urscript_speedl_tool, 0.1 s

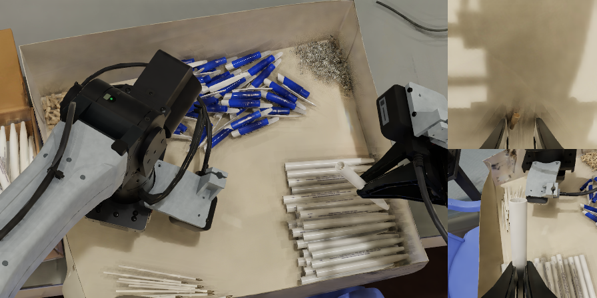R 138 682 171, -83 53 -17, -4 25 97, 8. L -113 847 197, -10 100 -3, -22 -5 -98, 22. Camera 856, 0 96 29, 100 0 0

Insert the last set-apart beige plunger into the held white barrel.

speedl(in_tool([0.000, 0.000, 0.000, 0.00, 0.00, 0.00]), a=5) # right
rq_move(255) # right
speedl(in_tool([0.000, 0.000, 0.000, 0.00, 0.00, 0.00]), a=5) # left
rq_move(198) # left
